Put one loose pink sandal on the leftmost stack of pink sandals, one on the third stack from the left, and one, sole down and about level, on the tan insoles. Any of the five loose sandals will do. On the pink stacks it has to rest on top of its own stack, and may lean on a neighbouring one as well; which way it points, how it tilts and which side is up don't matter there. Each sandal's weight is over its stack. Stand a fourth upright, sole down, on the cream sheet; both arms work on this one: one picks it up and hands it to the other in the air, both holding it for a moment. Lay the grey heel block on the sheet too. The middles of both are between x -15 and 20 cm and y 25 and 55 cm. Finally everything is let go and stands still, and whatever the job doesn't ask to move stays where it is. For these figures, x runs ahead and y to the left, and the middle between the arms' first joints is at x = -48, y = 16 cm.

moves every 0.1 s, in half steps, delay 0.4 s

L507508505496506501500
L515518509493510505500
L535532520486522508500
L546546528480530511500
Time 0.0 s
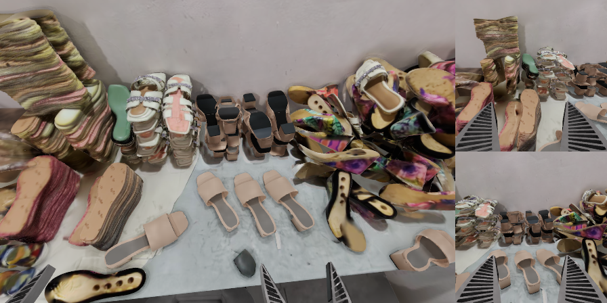C556 R538595254497536593600501503119e526543092 L411591252498533594600498503119e414543087

L555550536478534512500
L556550538477538514500
L558552542477540514500
L557556544477540516500
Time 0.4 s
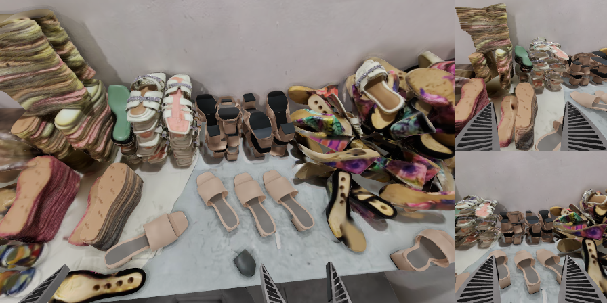C556 R538595254497536593600501503119e526543092 L415597253506542591600502493119e408549092

L555558544475540518500
L553556544475540518500
L544554548477540518500
L538552549477538518500
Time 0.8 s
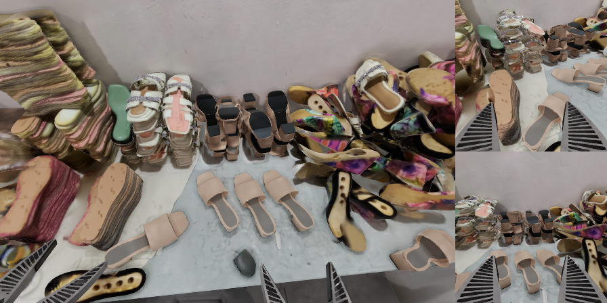C556 R538595254497536593600501503119e526543092 L425609259522557579595506470119e391565110

L530548550479534519500
L523544553481532519500
L510536559484528520500
L510526563487524516500
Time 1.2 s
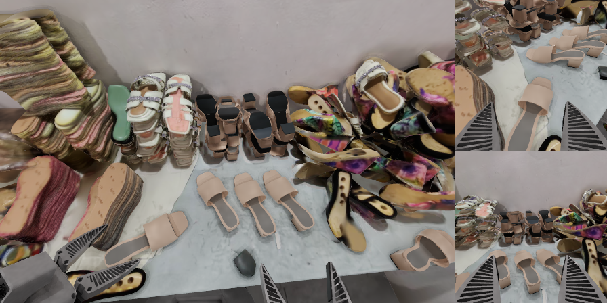C556 R538595254497536593600501503119e526543092 L440625265537576554579505438119e371570152

L512510549492516509500
L504494547499510506500
L503496521e499476530
L497492516
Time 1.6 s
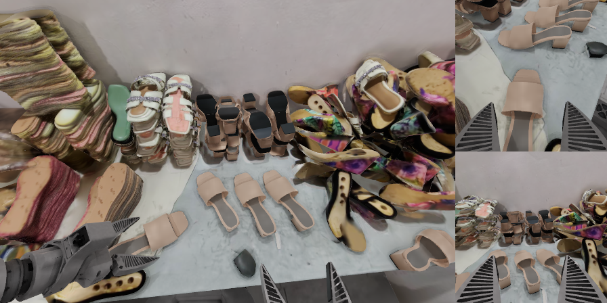C556 R538595254497536593600501503119e526543092 L449638269539587529560500420119e364559185

L494496509
hold
hold
hold
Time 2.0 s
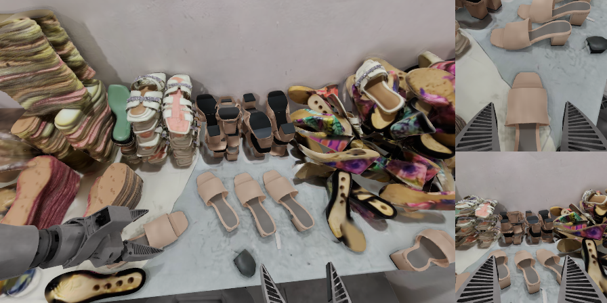C556 R538595254497536593600501503119e526543092 L451639274538589524555499416119e365554197

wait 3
L506512503
L509524506
L516544515
L521560520
L523556518502498498500
L521548518
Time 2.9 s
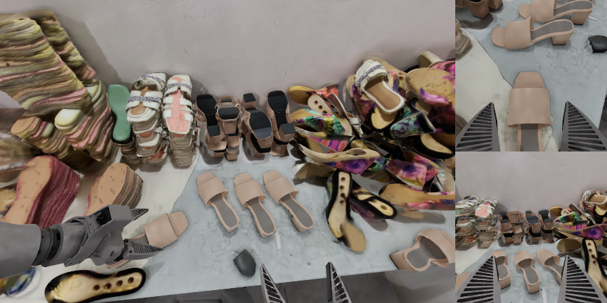C556 R538595254497536593600501503119e526543092 L451641275537590524555499416119e366554198

L515534507e510502512
L507516505e502494513
L498500512502500500460
L499500504500500500460
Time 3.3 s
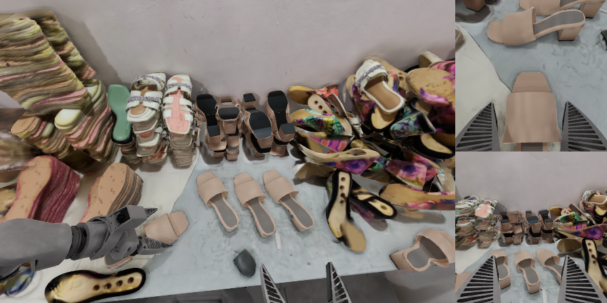C556 R538595254497536593600501503119e526543092 L455652278537589525555500417119e369557200

L500500500500500500460
L500500500500500500460
L500500500500500500460
L500500500500500500460
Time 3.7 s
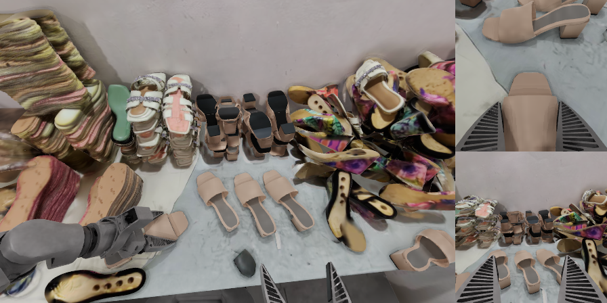C556 R538595254497536593600501503119e526543092 L456655279538589525555500417095e370558201

L500486500
L500472500502500498490
L498438502503496494490
L494416499503494494490
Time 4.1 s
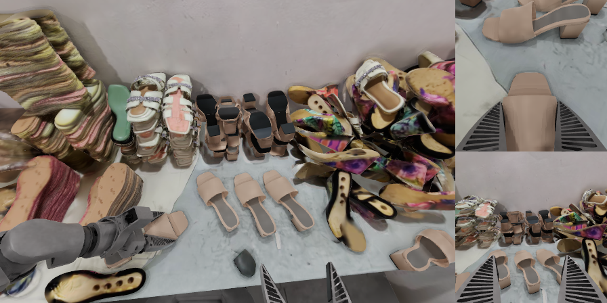C556 R538595254497536593600501503119e526543092 L456655279538589525555500417092e370557201

L489406502505490495490
L487404504505486495490
L490416500503486494490e475466494
L485422506505486495490
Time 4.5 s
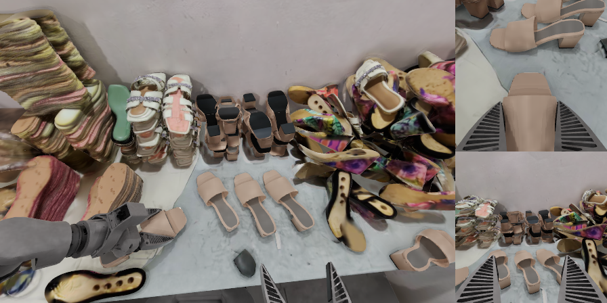C556 R538595254497536593600501503119e526543092 L456646280540588528557500418092e368556200

L474422520509484497490
L480430513506486499490e478454500
L484442511504490499490e483460503
L484448520506492499490
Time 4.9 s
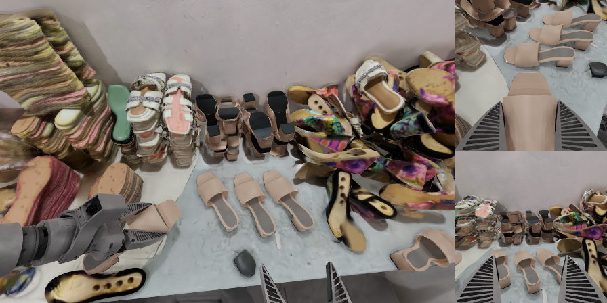C556 R538595254497536593600501503119e526543092 L455627281542584534565498424092e364552197

L492470509
L498492500
hold
hold
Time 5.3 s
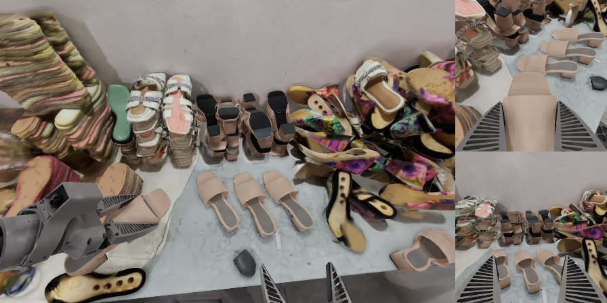C556 R538595254497536593600501503119e526543092 L451614283540582540572499430092e360545196

hold
L491498507498496500490
L481496515498490500490
L453494537496476501490e494472511
L432492551493466503490e491458519
L401490580495454503490
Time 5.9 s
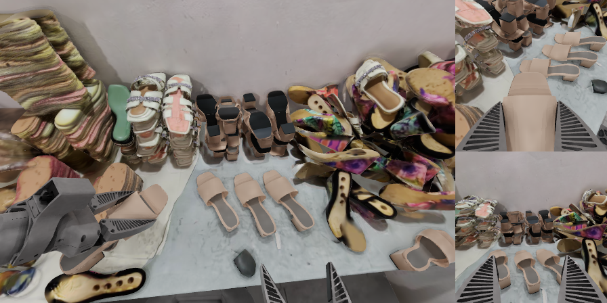C556 R538595254497536593600501503119e526543092 L451612284540582541573500431092e359544196

L394498585493450503490
L397520580491450503490e503466529
L403530581492452501490e507470532
L403530579494454501490
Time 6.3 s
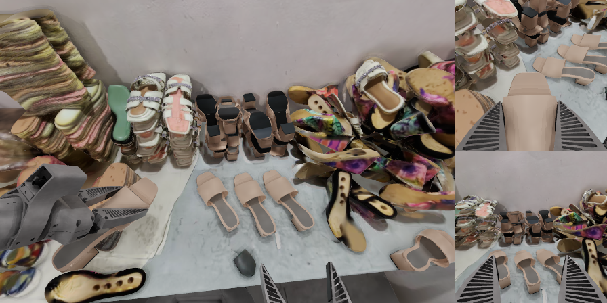C556 R538595254497536593600501503119e526543092 L441611291531584544584497446092e359540199

L417536569494460501490
L460544546496476499490
L486544534500490500490e514496525
L504534515e506486515
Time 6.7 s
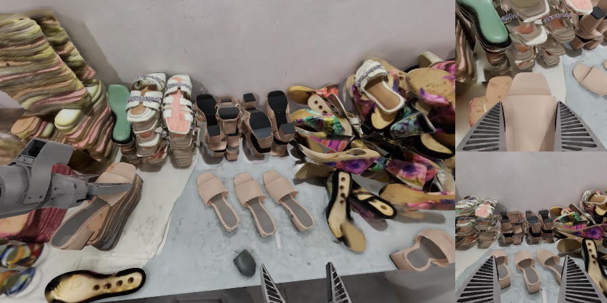C556 R538595254497536593600501503119e526543092 L420617306514588546597497478092e360535204

L493508515
L494500511502498500520
L497502504500498500520
L500500502500498500518
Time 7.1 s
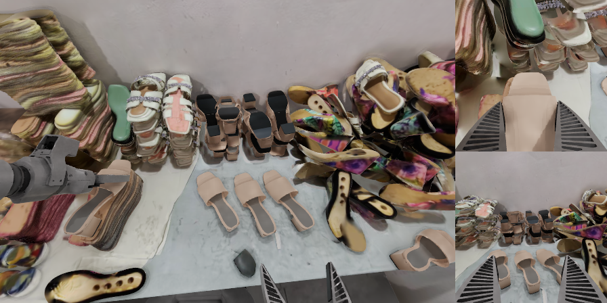C556 R538595254497536593600501503119e526543092 L413627313507589544600497492092e363536209

hold
Le498490502
Le498490502
L499494506
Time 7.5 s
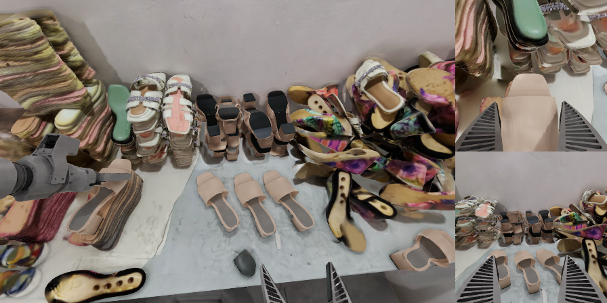C556 R538595254497536593600501503119e526543092 L412627315506589545600497493109e363535209

L504498501
L502502498
hold
hold
